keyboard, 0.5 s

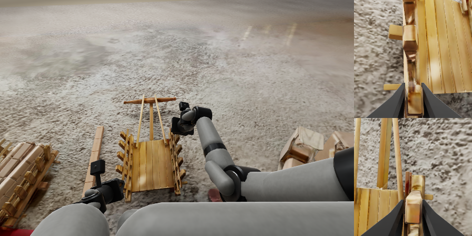R -8 632 527, -40 81 43, 91 38 13, 21. L -209 636 270, 20 73 66, 92 -36 12, 18. Base. Camera 770, 0 72 69, 100 0 0

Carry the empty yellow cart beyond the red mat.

R> a7 f26 w4 k1 x21 L> a3 f25 w1 k1 q1 x18
